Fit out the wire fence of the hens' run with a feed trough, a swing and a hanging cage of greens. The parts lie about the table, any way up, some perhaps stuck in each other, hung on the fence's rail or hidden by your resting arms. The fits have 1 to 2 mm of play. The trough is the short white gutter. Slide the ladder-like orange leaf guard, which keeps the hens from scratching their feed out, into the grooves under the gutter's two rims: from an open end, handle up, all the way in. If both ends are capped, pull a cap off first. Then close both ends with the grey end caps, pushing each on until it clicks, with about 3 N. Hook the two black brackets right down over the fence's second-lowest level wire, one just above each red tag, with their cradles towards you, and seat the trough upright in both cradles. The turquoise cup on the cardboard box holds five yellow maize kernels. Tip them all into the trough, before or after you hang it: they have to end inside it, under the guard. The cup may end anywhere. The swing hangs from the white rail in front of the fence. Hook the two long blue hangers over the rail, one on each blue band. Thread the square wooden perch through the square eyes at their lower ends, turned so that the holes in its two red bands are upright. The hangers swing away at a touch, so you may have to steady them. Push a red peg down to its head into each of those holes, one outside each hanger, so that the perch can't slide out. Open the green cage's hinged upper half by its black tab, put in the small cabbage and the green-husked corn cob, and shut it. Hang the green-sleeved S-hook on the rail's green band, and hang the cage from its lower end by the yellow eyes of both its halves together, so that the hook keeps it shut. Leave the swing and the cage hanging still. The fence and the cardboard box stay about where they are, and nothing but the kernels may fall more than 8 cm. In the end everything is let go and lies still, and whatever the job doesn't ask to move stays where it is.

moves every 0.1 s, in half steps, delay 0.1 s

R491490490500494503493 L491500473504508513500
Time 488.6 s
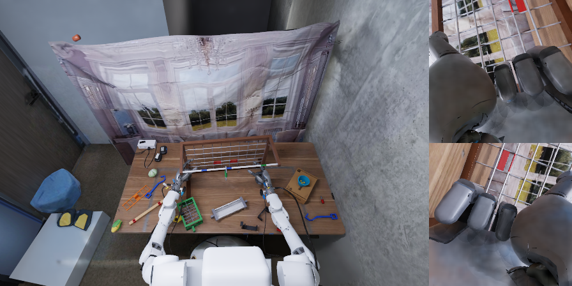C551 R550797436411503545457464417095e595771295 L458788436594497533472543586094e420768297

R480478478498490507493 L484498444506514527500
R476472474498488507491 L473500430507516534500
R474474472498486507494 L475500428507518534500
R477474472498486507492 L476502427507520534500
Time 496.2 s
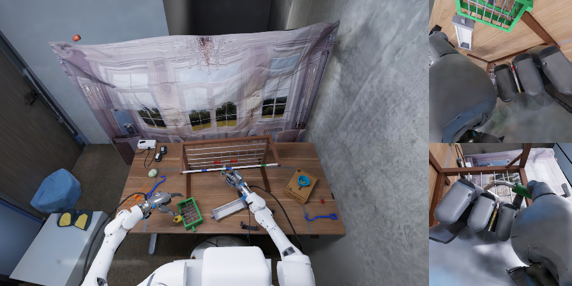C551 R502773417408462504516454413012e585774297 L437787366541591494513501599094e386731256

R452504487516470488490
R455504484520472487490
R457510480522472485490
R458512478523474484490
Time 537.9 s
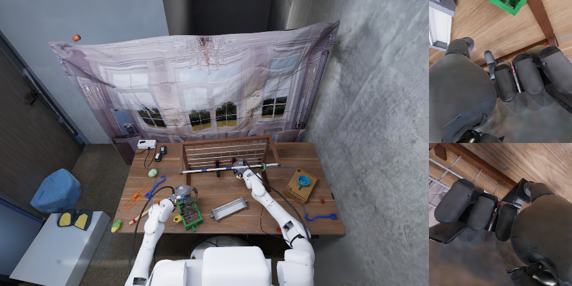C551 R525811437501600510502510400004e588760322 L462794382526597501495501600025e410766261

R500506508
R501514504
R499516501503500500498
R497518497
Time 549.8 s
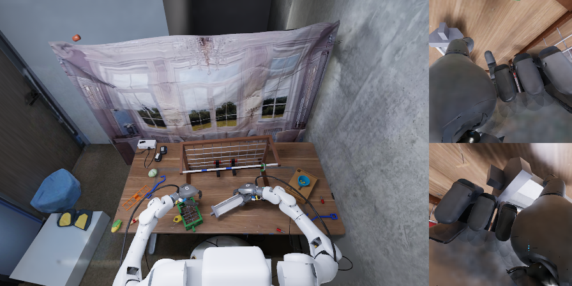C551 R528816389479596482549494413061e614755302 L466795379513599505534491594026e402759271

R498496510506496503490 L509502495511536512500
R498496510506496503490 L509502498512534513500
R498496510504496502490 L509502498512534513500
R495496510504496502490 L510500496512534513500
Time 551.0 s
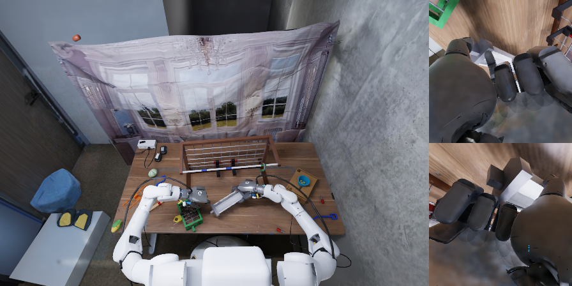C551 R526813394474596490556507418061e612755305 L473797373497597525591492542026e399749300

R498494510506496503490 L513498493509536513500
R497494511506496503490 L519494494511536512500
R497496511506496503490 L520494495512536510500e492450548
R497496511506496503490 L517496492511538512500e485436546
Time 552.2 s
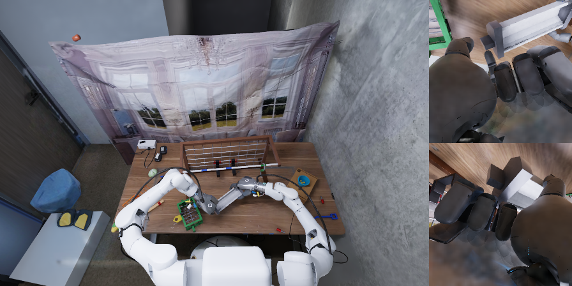C551 R524810398467595499563520425061e610755310 L479799368499587550593518469026e401727325

R497494511506496503490 L518498484509538513500
R497494511506496503490 L518500484509538513500e517452536
R497494511 L516500485511536512500e518448535
R497496511504498502490 L512500489512536513500
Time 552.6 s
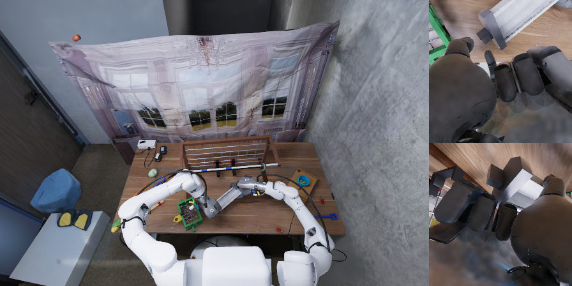C551 R524808400465594501564524427061e609754312 L482799366506583556581529449026e404720331

R497498508 L507498490505524509500
R497498506503496503490 L512498489505524509500
R495496507504496504490 L510500493509530510500e523450528
R498496507 L513500488504522507500e519448523
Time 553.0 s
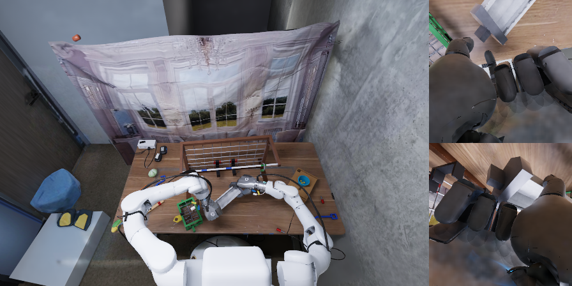C551 R523808401463593502565527429061e608754313 L484800364511580559567538436026e407714335

R500498506 L499498496503508506500
L497498506
hold
hold
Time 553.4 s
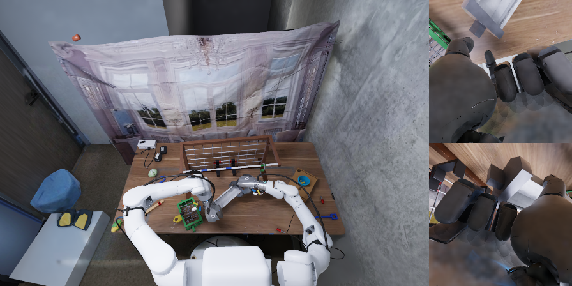C551 R523807401463593503565528430061e608754313 L485799364513579560562540433026e409709338

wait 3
R507504490500506500490 L503500506496486493500
R516506482500510503490 L504500510491474487500
R521510473497512503490 L502502520491466484500
R522510474496514501490 L503502519491466484500e479494484
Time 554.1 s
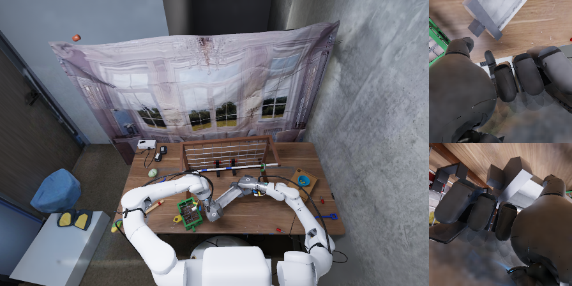C551 R525808400462592505562529427061e610755309 L485799364511581557571534439026e408710336

R521508475496514498490 L503502519488466484500e479488484
R522508477496514498490 L495500524491466487500
R519504480496512496490 L495500524491464487500
R521504481496512496490 L501502518489466485500
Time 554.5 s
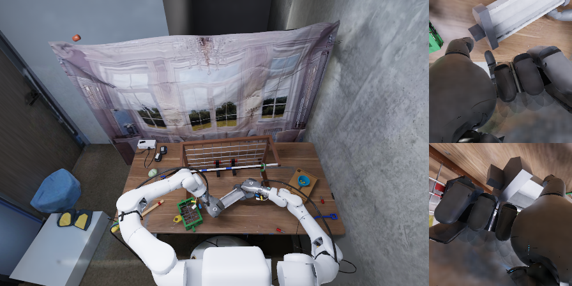C551 R529809396464593506554527420061e615755300 L487799367507585552587520455026e404711333

R518502484496512496490 L501504518491466484500
R518504484495514494490 L499504517491466484500
R518500484495512494490 L498504515489466485500e478506476
R516498485496512496490 L499504517489466485500e481504477
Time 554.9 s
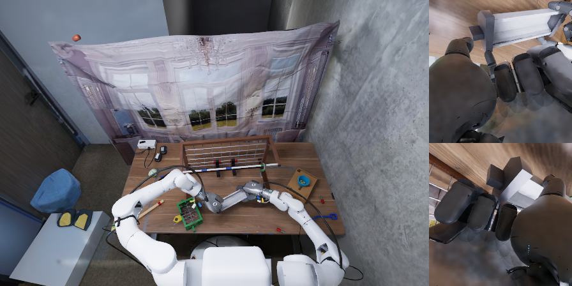C551 R533809394468594507548522415061e618754294 L489799369505588547597507476026e400713328

R518500487497512494490 L496504517488466487500
R516500485496512493490 L496506517488466487500
R515498486495512494490 L498508515489466485500
R515496489496512496490 L498506513489466485500
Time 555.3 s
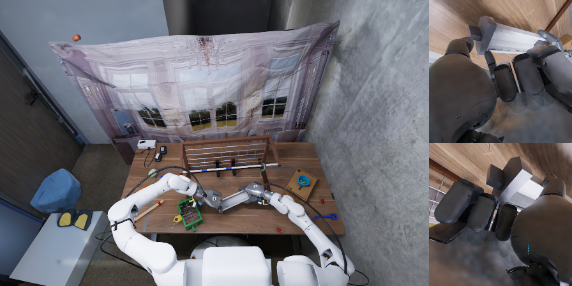C551 R536809392473596507541518411061e621752288 L490798373505591541600495499026e396715324

R516496488497514497490 L498506513489466485500
R516498488497514497490 L500504511489466485500
R513498485496512496490 L500506511489468485500
R515498486497514497490 L501506510489468485500
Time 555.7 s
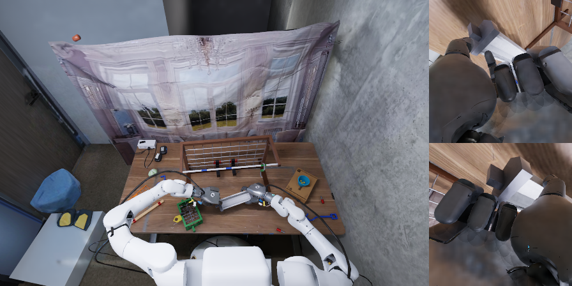C551 R539808391476597508532516407061e622752284 L491798376506594535596485524026e392717318

R513496488497514500490 L501506510488466487500
R512498486497514500490 L500506508488468487500
R512496486497514500490 L501506507489468485500
R511496485497512500490 L501506507489468485500
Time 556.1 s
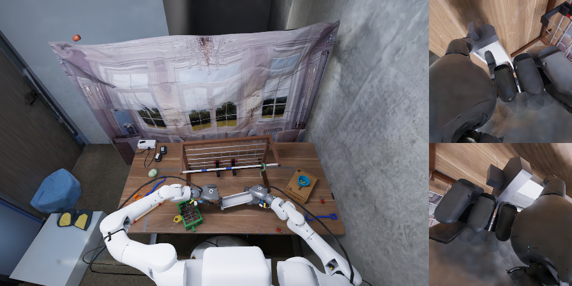C551 R542807389477597509523514404061e623751279 L492798379509595529585478547026e390719312

R509498486497512500490 L501508504488468487500
R509498486499514501490 L501508504486468485500
R509498486497514503490 L501508504486468485500
R506500486497514503490 L503506506489468485500
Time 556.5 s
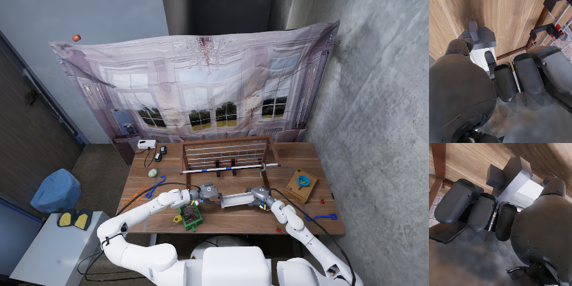C551 R544806387477597510513513402061e623752274 L493798381513596523569474567026e388721307

R508500488497514503490 L504506504489468485500
R505500485498514504490 L506504503488468484500
R506502486498514504490 L507504505488468484500
R503502486497512506490 L505504506489468485500e499524482
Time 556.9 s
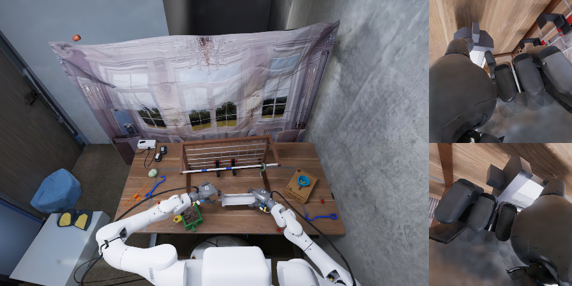C551 R546806385476596511503512401061e621753270 L493798384519596520548473583026e387723304

R502502487497512503490 L507504505488468487500e501526483
R503504489497514503490 L507504505488468484500
R498508486496514501490 L510502505488470484500
R496512484496512501490 L511502506488470484500
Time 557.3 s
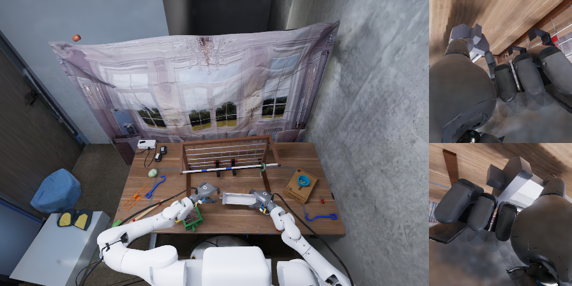C551 R547807384475596512493510401061e619755266 L494799387525595517524477594026e387727301

R492506488497506503490 L510498502495482491500
R496504493 L509498498
L504498499
hold
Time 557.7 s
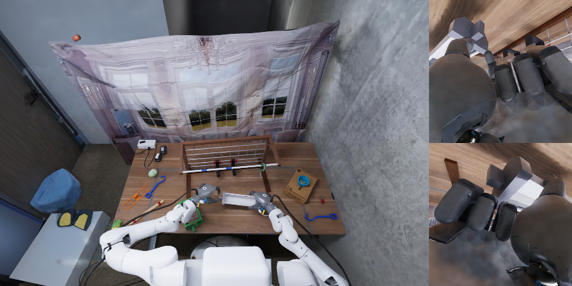C551 R546808383474596511489509401061e618757265 L495799387528595516513480597026e388730301

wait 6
L507518505500500497500
L510534507
L510544505499500496500
L508538503
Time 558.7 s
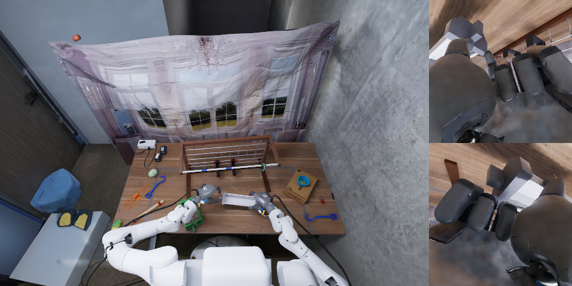C551 R546808382474596511489508401061e618757265 L497802389530594517512479597026e390732303

L507532502
L506520500
L504516499
L503516500
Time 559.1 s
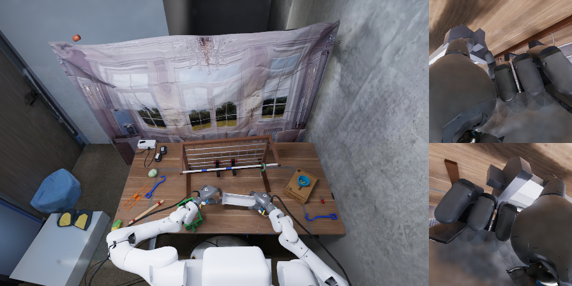C551 R546808382474596511489508401061e618757265 L498807389531594517512479597026e392735304

L503518500
L504518502
L506518500
L504516499
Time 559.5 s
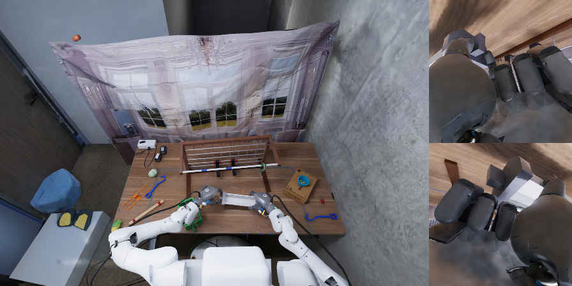C551 R546808382474596511489508401061e618757265 L499809390531594517512479597026e393737305

L501510499
L499506499
L499502499499500499473
L499502499499500499473
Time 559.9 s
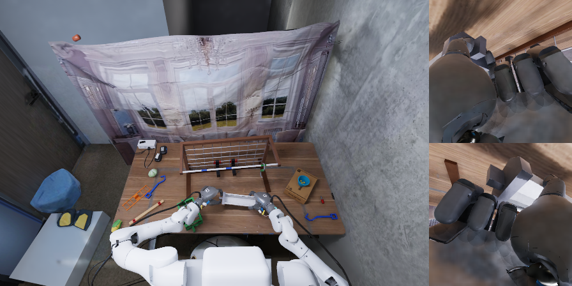C551 R546808382474596511488508401061e618757265 L499810390531594516512479597018e393738305

L497504500500500500493
L497502500500500500493
L497502500500500500493
hold
hold
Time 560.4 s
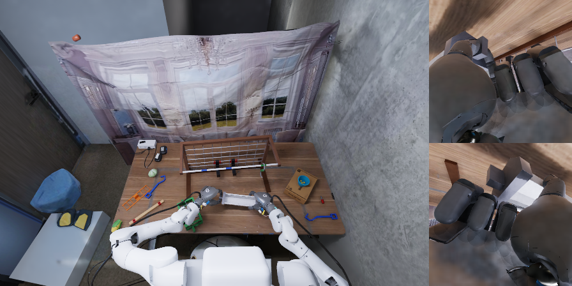C551 R546808382474596511488508401061e618757265 L500811390531594516512479597010e393738305

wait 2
L493502501
L486502502
L480502505
L476502506
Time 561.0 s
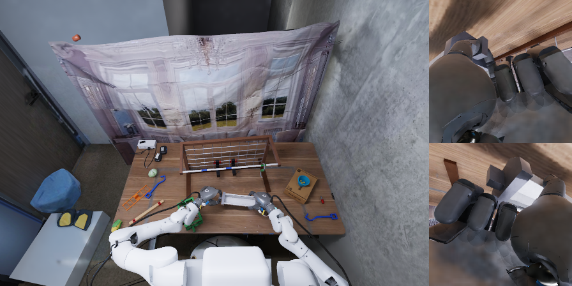C551 R546808382474596511489509401061e618757265 L499811389532593516513479597010e393737304

R504500502 L470502509
L476498506
L483494505
L486494508
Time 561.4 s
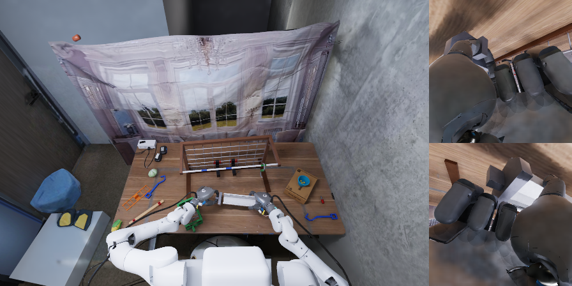C551 R546808382474596511488509401061e618757265 L493812390531594516512480597010e391735303

L487494507
L487494507
L488494505
L491492505
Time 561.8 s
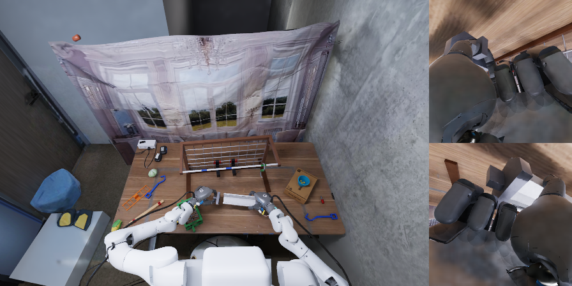C551 R546808382474596511488509401061e618757265 L490812390531594516512480597010e390734302

L497492506
L501492504
L504492504
L506492503
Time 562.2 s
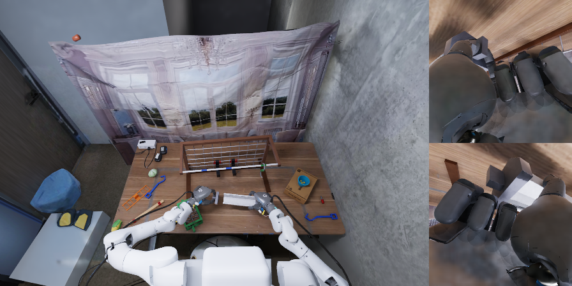C551 R546808382474596511488508401061e618757265 L489812391531594516512480597010e390733302

L506492503
L506492503
L504494502
L504496499
L504498499
hold
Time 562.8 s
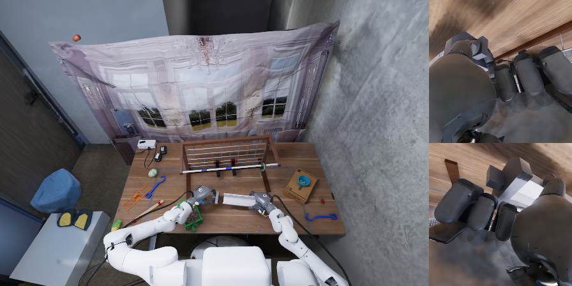C551 R546808382474596511488508401061e618757265 L489811391531594516512479597010e390733302

hold
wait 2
L492496529502494496493
L485492557502488493493
L479490574505486493493
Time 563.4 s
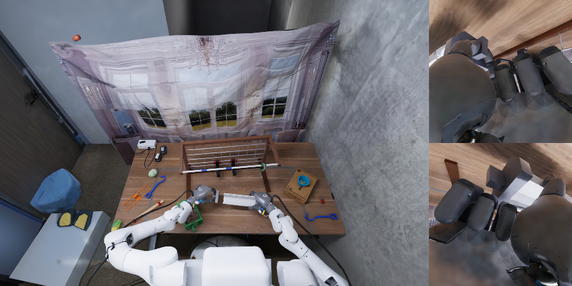C551 R546808382474596511488509401061e618757265 L489811394533593517509479597010e391734303

L487492550504492496493
L480494546502490496493
L470494553500486492493
L459492565502484490493
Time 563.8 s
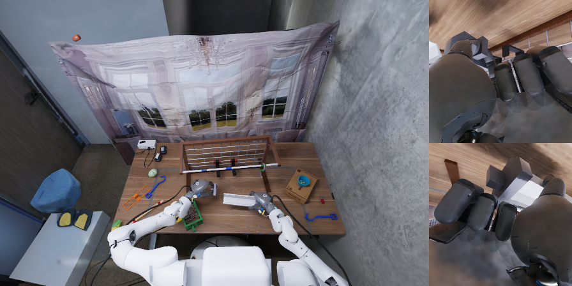C551 R546808382474596511488509401061e618757265 L485809405535591521500477597010e393736305

L473496544500490494493
L466498537500488494493
L454498542499484490493
L439502548499480490493
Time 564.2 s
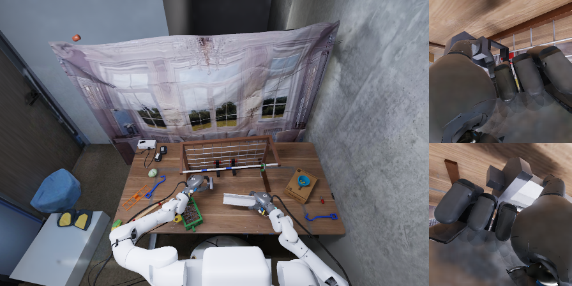C551 R546808382474596511488509401061e618757265 L478808415539589525490477597010e394736307

L459504529499486496493
L458508522497488494493
L445510523498484491493
L427514530498480491493
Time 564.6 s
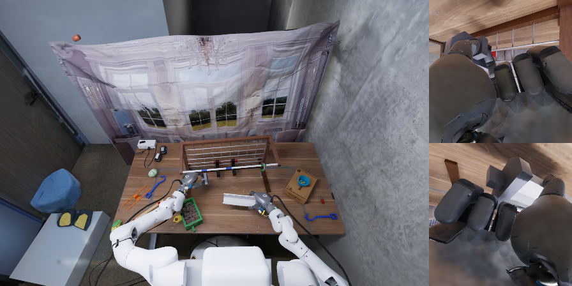C551 R546808382474596511488509401061e618757265 L469808421541587529478479595010e394737307

L451512518497488494493
L447514511497488497493
L437516509496484493493
L420520511496480493493
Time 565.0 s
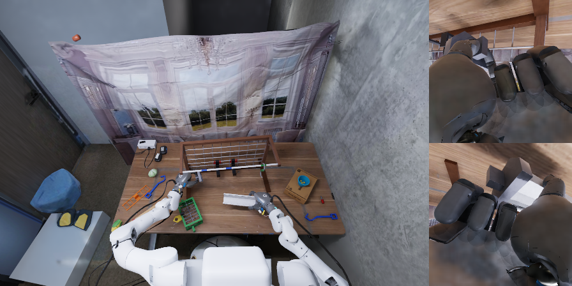C551 R546808382474596511488509401061e618757265 L458809425542585532467482593010e394737306

L446516506497488497493
L449518501497488497493
L438520500496486493493e497510481
L419526498495482494493
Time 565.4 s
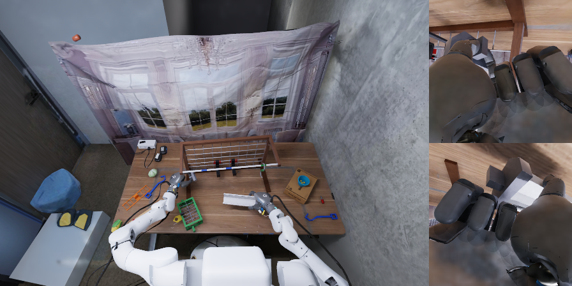C551 R546808382474596511488509401061e618757265 L447812427543583535457485589010e393738304

L442520496496488496493
L448520491496490496493
L438522489495486494493
L420530487494482497493
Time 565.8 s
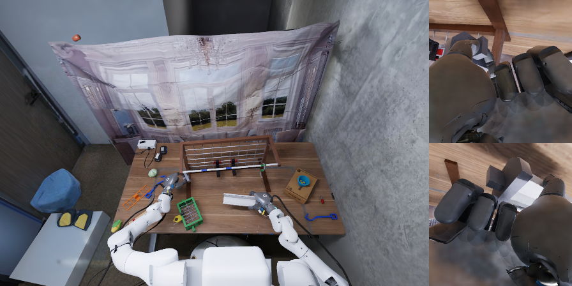C551 R546808382474596511488509401061e618757265 L436815427543582536449490585010e393739302

L447522489497488497493
L450522487497490497493
L440524482496488496493
L427528480494484497493
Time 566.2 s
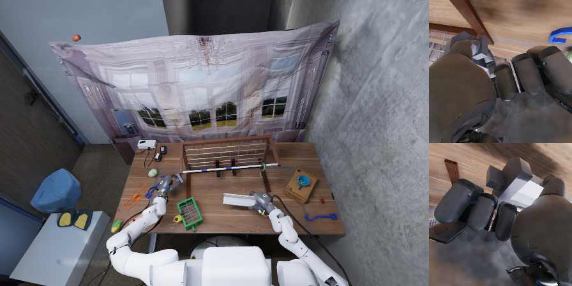C551 R546808382474596511488509401061e618757265 L425819425543582538441493580010e392739300

L447522484496488498493
L461518484497492497493
L462516483497494497493
L460516483497492500493
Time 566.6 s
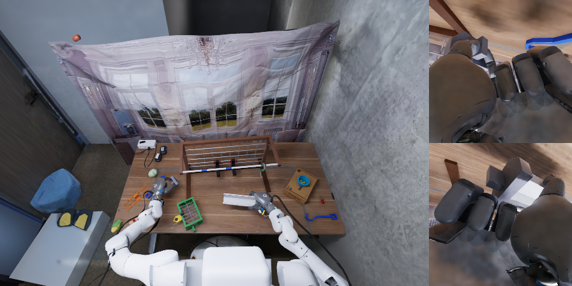C551 R546808382474596511488509401061e618757265 L416823422542581540435496576010e391739298

L467514487497494500493
L475512488499496499493
L479510489499496499493
L481510491
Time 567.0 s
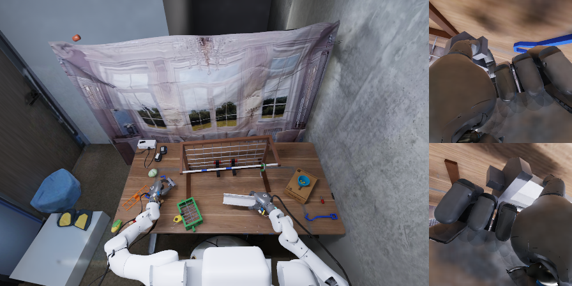C551 R546808382474596511488509401061e618757265 L411824420541581541432498574010e391739296

L481508491497496500493
L481508491
L482508492499496499493e500508489
L486508494e502508490
